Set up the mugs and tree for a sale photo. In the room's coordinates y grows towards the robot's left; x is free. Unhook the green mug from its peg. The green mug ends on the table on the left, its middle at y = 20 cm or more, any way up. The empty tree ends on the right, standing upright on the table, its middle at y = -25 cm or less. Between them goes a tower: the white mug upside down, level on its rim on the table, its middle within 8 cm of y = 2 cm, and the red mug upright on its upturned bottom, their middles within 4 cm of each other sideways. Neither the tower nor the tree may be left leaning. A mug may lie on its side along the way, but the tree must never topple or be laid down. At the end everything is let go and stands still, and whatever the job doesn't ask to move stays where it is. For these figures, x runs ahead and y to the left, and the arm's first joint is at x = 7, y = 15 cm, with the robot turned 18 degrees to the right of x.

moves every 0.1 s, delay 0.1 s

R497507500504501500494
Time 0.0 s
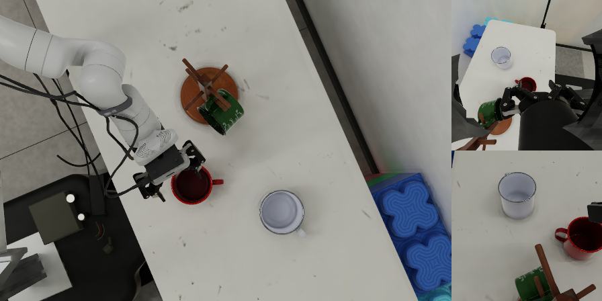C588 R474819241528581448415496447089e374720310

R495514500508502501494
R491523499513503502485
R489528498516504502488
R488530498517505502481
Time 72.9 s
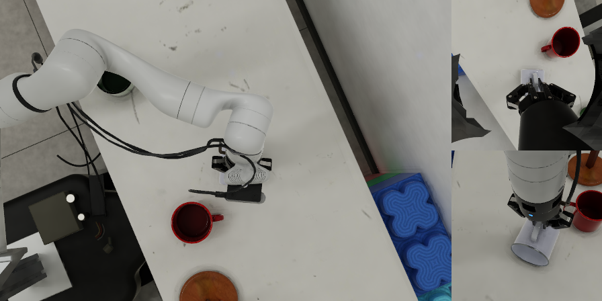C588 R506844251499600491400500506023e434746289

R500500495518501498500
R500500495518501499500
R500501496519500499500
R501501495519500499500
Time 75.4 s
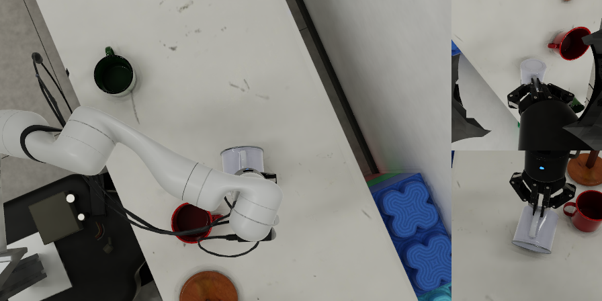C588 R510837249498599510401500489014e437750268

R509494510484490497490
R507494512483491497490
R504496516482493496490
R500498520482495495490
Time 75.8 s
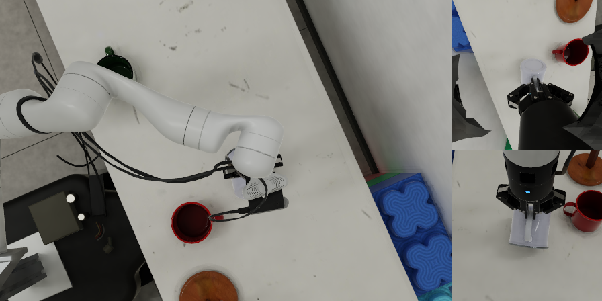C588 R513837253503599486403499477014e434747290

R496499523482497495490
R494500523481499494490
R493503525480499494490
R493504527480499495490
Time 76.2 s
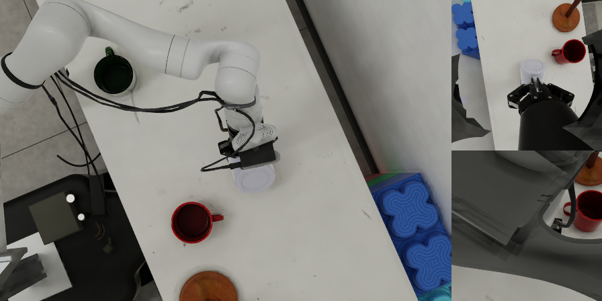C588 R511838263510591460403500475014e424749319

R492505529480499495490
R492507531480499495490
R495504520488499497490e484520536
R496505520489498498490e486521530
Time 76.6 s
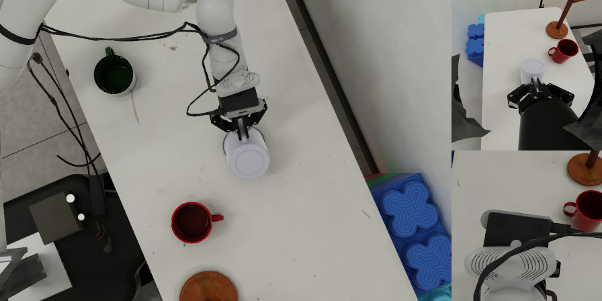C588 R508842275516579440403500474014e415760344

R494504522486500496490
R495507526488499497490
R496509522487498498490
R496507517485499496490
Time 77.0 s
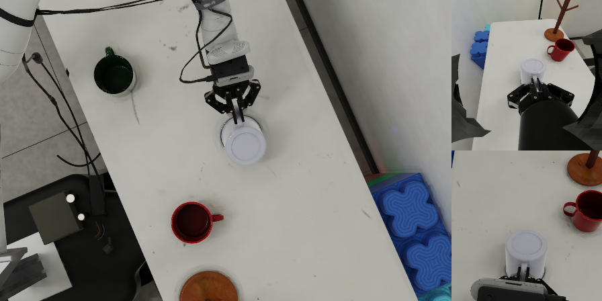C588 R505844282519566427403500476014e409771356

R497509519488499497490
R497509515490499498490
R499505509490499498490
R498506510491499498490
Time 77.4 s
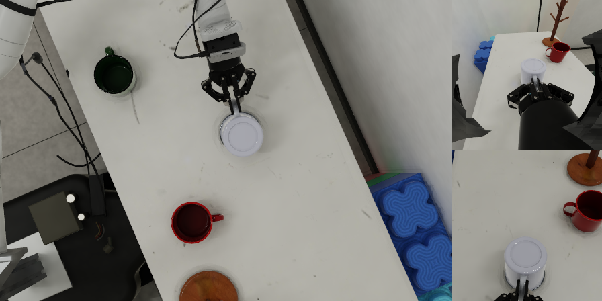C588 R504848289522553418403500475014e406783364

R499505508492500498490
R500502506494500499490
R501502504495499499490
R501500503495499499490
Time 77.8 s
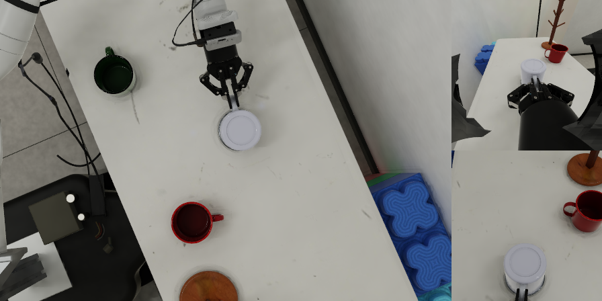C588 R503851291523545414403500475014e405790367

R500501503496500499490
R500501503496500499490
R500500503496500499490
R500500503496500499490
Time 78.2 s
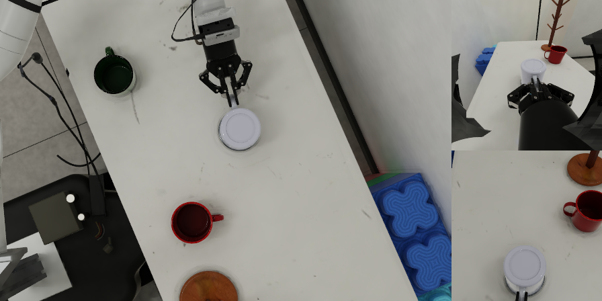C588 R502853293523540411403500475014e405794368

R501498501
R502497500
R502496500
R501496499
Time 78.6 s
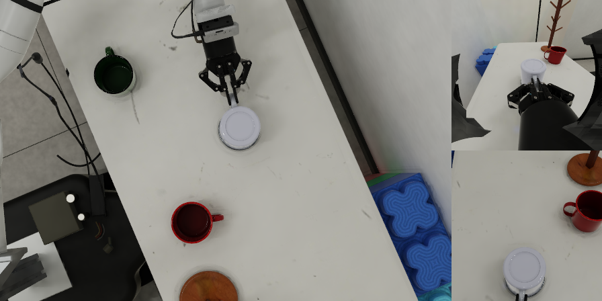C588 R503853293523539411403500475014e405795369

R501496499
R501497499
hold
hold
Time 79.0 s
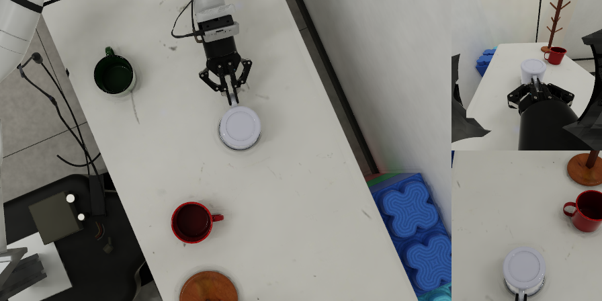C588 R503852293523539411403500475014e405796369

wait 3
R500502500
R500504500
R500505500
R499506501
R499505500
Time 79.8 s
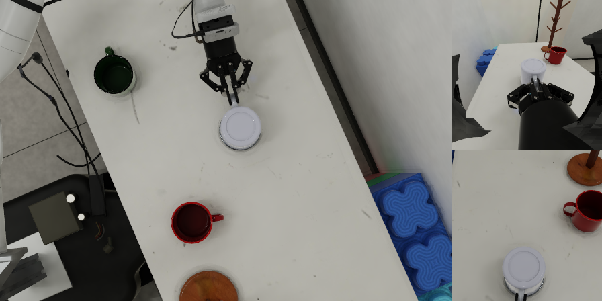C588 R503853293523538411403500475014e406796369

R500505500
R500506501
R499507501
R499507501
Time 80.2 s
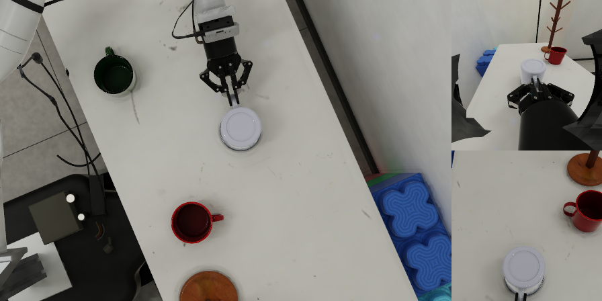C588 R503853293524538410403500475014e406796369

R499506501
R499506502
R499506502
R499506501
R499506501
R499505501
R500500500
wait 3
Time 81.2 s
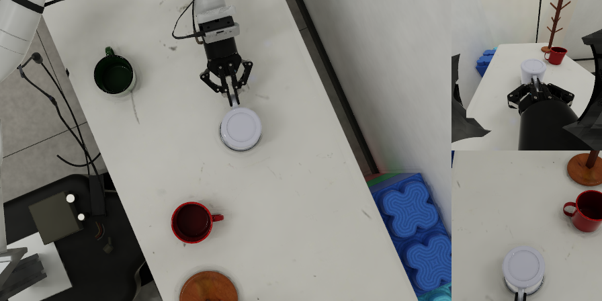C588 R503853293524538411403500475014e406796369

hold
R500501500500500500515
R500501500500500500515
R500501500500500500512
R500499500
hold
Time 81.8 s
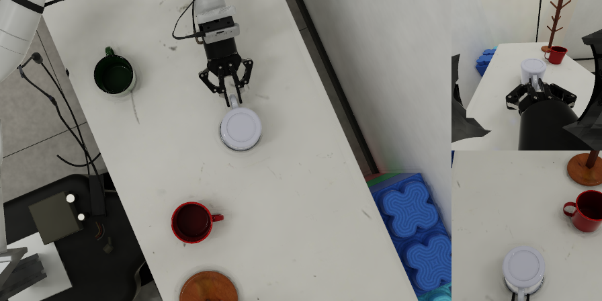C588 R503854293523538411403500475028e406796369

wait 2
R498494507
R496489515
R495483525500500499509
R494480530500500499509
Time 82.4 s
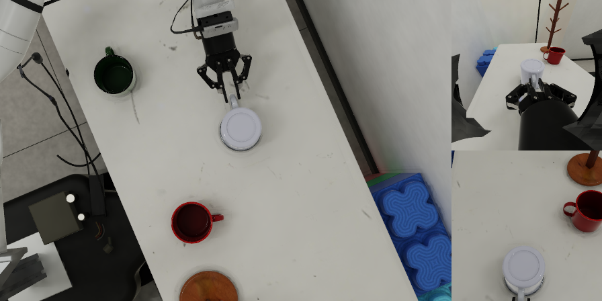C588 R501850298523538410403500476032e405796369

R495482526500499500509
R496485521
R498492511
R500497504
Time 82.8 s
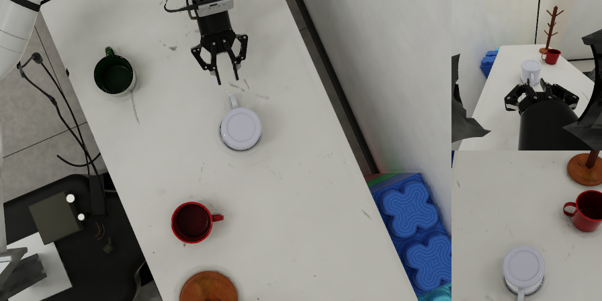C588 R500844306523538410403500475040e403794369

hold
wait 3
R497492493503502499500
R494485486507505497500
R491479476510507496500
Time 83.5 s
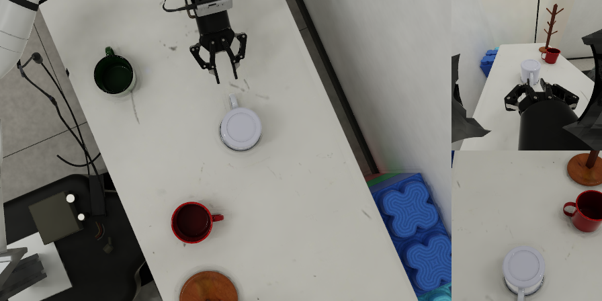C588 R498843304521542412403502478040e403791369

R489479470511508496500
R490482474509507496500
R490486473509507496500
R488490470511508497500
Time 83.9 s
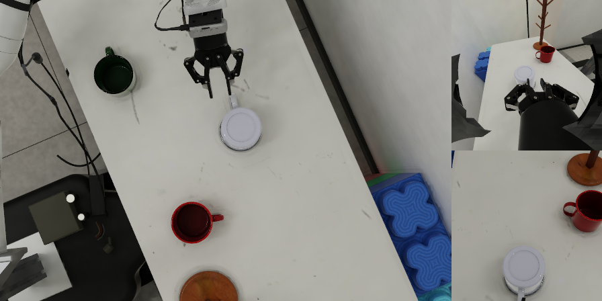C588 R493837292514555418401510490040e402779365

R489490471510507497500
R489491470510507496500
R487494469511508496500
R487494469509507497500
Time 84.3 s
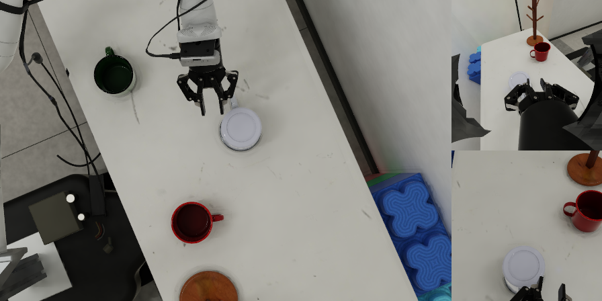C588 R488834280509566426401515501040e402769360

R487495469509507497500
R486498469511508497500
R487497468510507497500
R487498468510507497500
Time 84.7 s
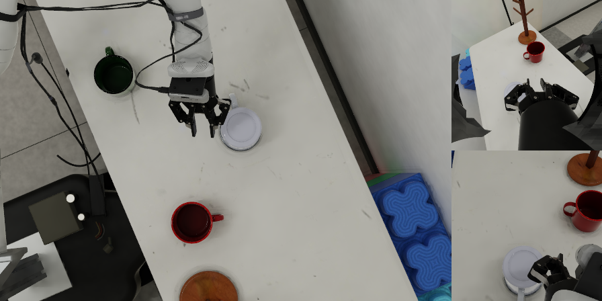C588 R484833269506575434402518512040e403760353

R486500468511508497500
R487500468510508497500
R487501468510507496500
R487503468511508496500
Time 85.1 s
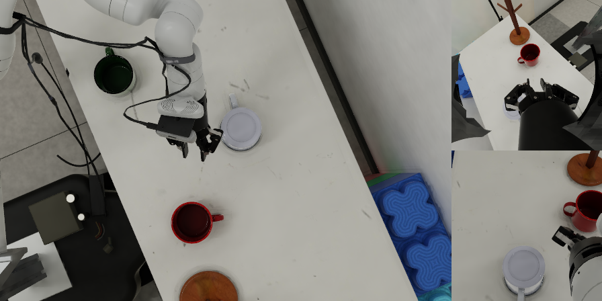C588 R478834255503585447405520526040e405749341

R487502470510508497500
R487505470511507497500e504473462
R486507469512508497500e504472457
R487506471510507497500
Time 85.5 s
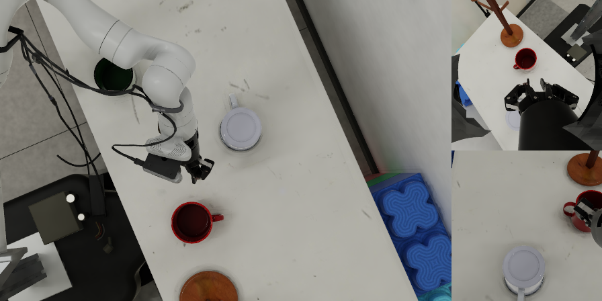C588 R473836243502592460409519538040e407740327

R490508475509506497500
R491509479509506497500
R492508481507506498500
R493507485506504499500
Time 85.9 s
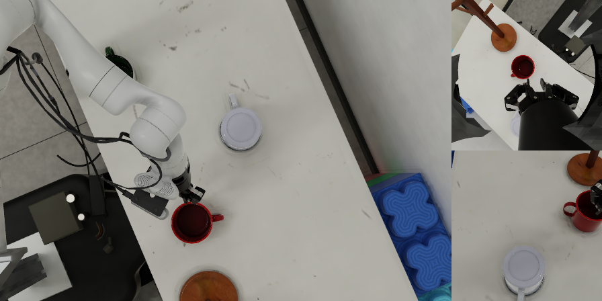C588 R470839235503595469413517546040e408734316

R495505489504503499500
R496505491503503499500
R497505493503502499500
R497505493503502499500
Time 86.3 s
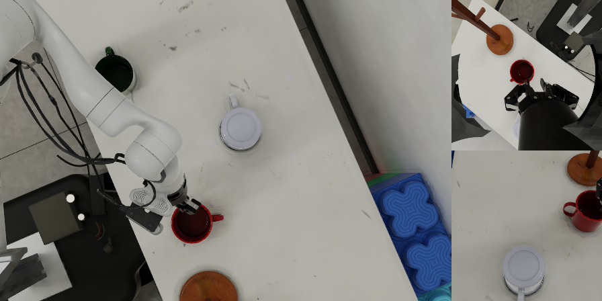C588 R468841232503596474415516550040e409732309

R498504494502502499500
R498503496502501499500
R498503496
R498503496502502500500
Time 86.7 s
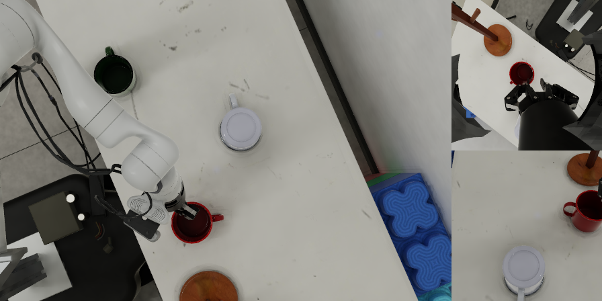C588 R467843230504597476416516551040e409731306

R498503496
R499502497
R500502498
hold
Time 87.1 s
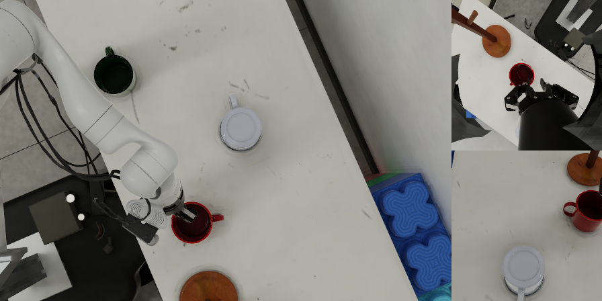C588 R467844229503597478416515553040e410731304

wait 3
R500509498
R500518496
R499522496
R499519497501500500500
R499515497
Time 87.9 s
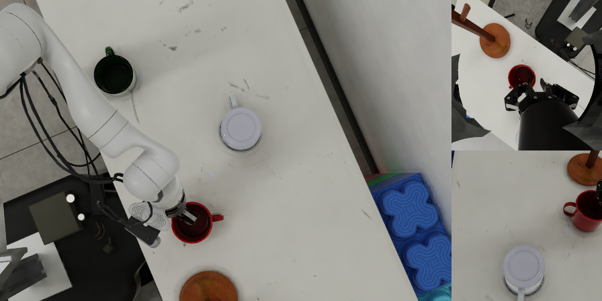C588 R468851227504597478416515553040e412731303

R499511498
R499509499
R500508499
R500507499
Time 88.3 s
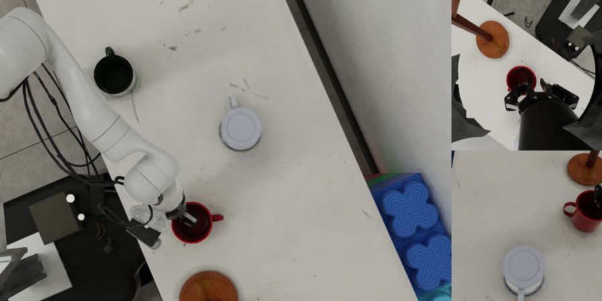C588 R467854226504597478416515553040e414732301

R499507500
R499506500
R500506499
R500506499
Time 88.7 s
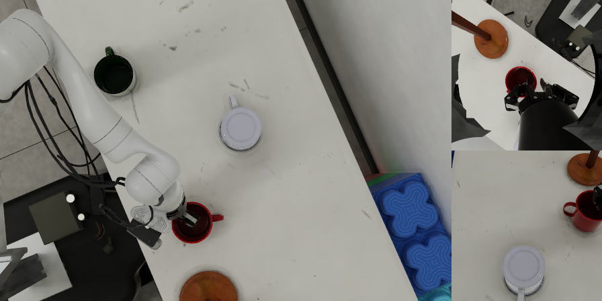C588 R468856226504597478416515553040e415732301

R499504500
R499502501500499500460
R500501500500499500460
R500500500500500500475
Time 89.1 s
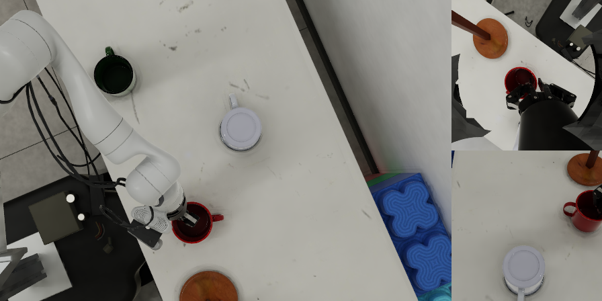C588 R467858226504597478416515552007e415733300

R500500500500500500494
R500500501500500500494
R500500500500500500494
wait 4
R501486502
R502473504
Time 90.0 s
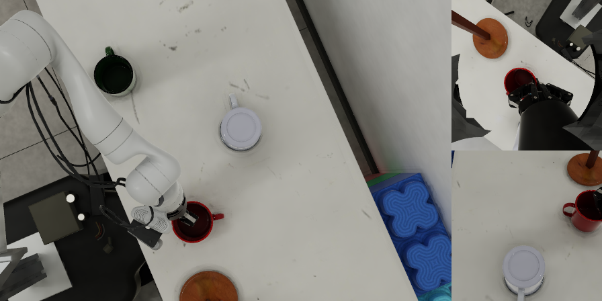C588 R467857226503598479416514553008e414732301

R511462515
R518458527500498499494
R522458535499497499494
R523460537499497499494
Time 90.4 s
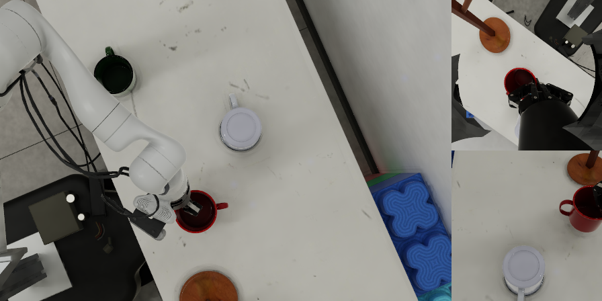C588 R472841236503598479416514552008e411732306

R524463540499496499494
R525465541499497499494
R522473537
R519482531499497500494
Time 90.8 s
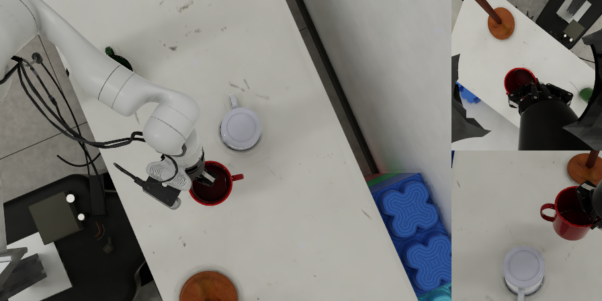C588 R481828253504598479414515549008e410733313

R516486529499497500494
R512490519
R512494520
R515495526500499500494
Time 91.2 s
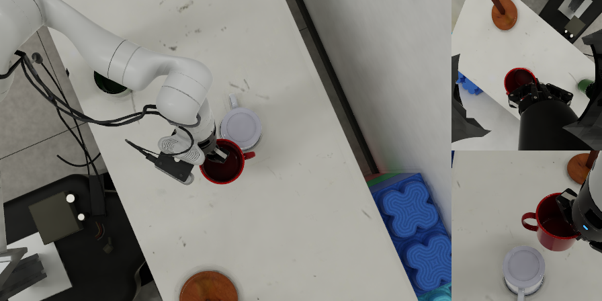C588 R486824262505598478413515548008e411736316

R518495533
R512496521500498500494
R511499520
R513501522499498500494
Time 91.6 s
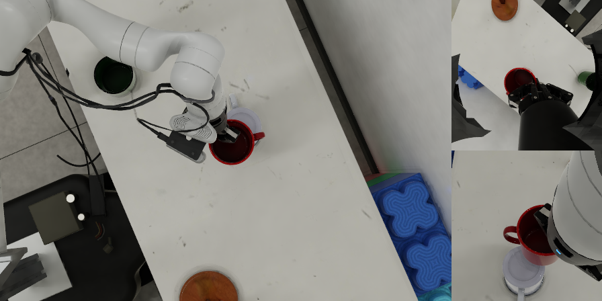C588 R491823272505598479413514546008e414739319

R513502523
R510501518
R507500512
R505504507
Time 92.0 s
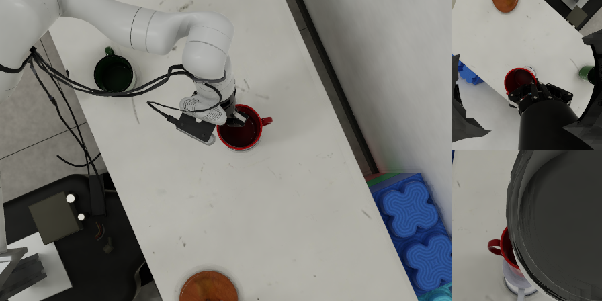C588 R496824280505598479412514544008e416741321

R503508504e498500501
R502508503e498499501
R501506502
R501504500
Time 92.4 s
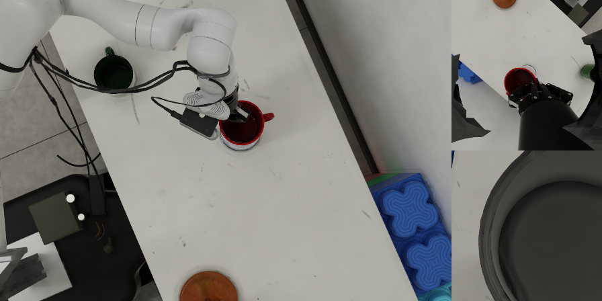C588 R496827281505598479412514544008e416742321

R501504502
R501504502
R501504502
R501503501
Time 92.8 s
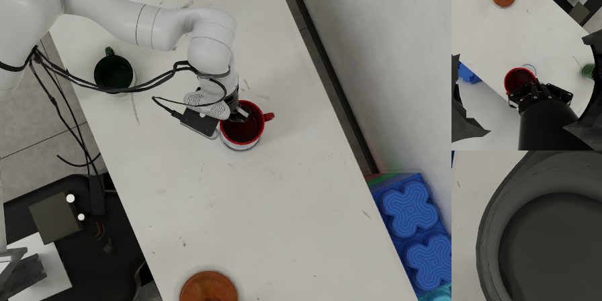C588 R497829282505598479412514544008e416742322

R501501501
hold
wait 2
R501502500501499499494
R500504499
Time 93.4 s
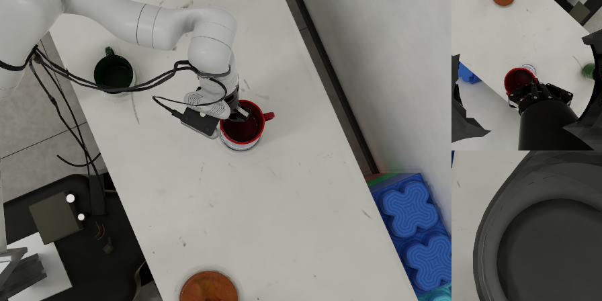C588 R497830282506598479411514544008e416742322

R498503498502500499494
R499501499
R500502499502500499494
R500503499
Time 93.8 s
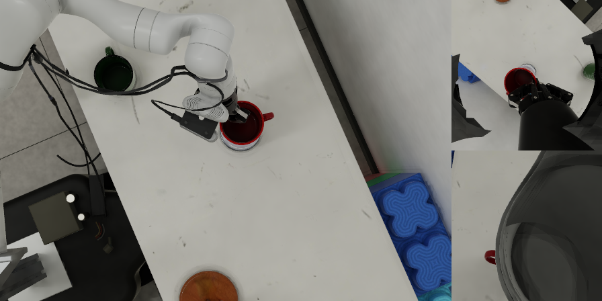C588 R497832282507598482411514544008e415742322

R499502498
R499502499
R500503500
R500504500
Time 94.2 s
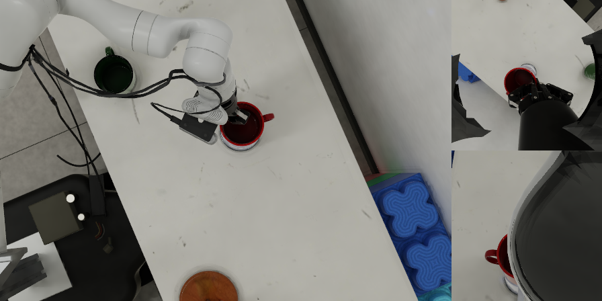C588 R497832282507598482411515544008e415741322

R500500500
hold
hold
hold
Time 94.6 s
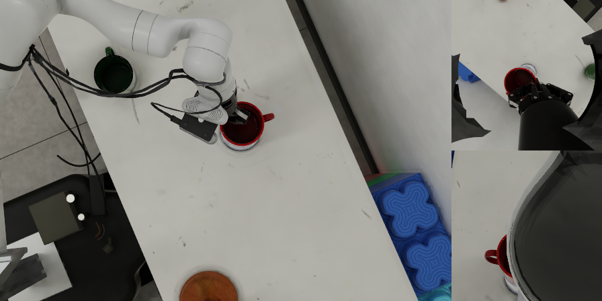C588 R497832282507598482411515544008e415741322

hold
R500501500500500500522
R500501500500500500522
R500500500500500500516
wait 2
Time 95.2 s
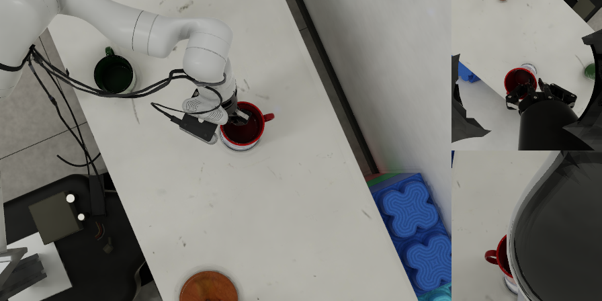C588 R497832282507598482411515544028e415741321

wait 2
R499491502
R498481504
R499470505500500499506
R499463505500500499506
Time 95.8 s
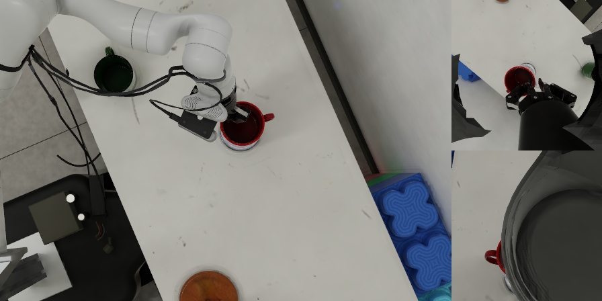C588 R496826283507598482411514544031e415740320

R499460506500500499507
R499461506500500499505
R499468505500500500505
R500474503
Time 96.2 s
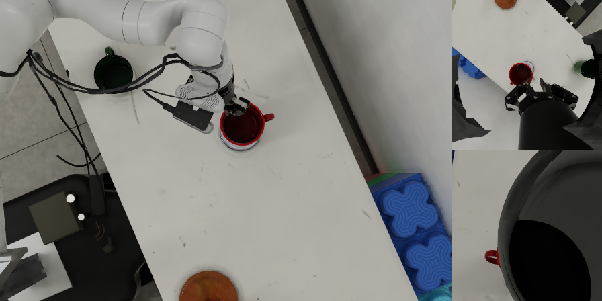C588 R495811286507598482411514544039e414738317

R501486501
R501496499
hold
hold
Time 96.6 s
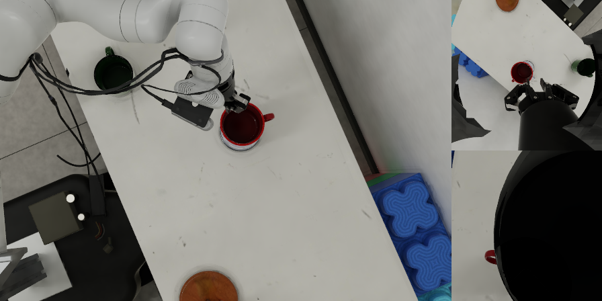C588 R495808287507598482411514544040e415738315

hold
hold
hold
hold
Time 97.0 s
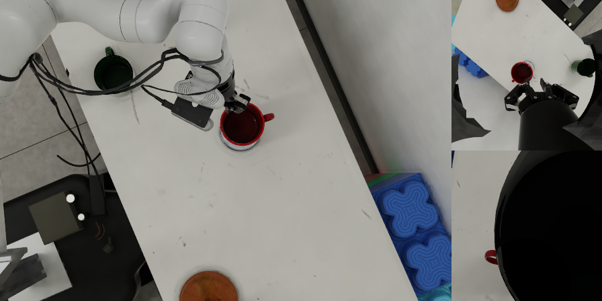C588 R495808286507598482411514544040e415738315

hold
hold
hold
hold
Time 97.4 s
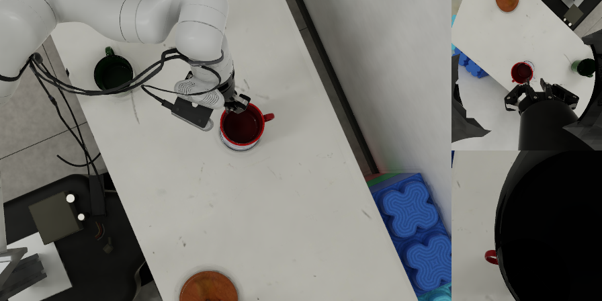C588 R495808286507598482411514544040e415738315

hold
hold
hold
hold
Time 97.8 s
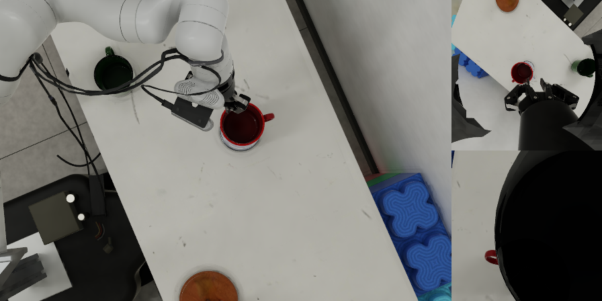C588 R495808286507598482411514544040e415738315

done
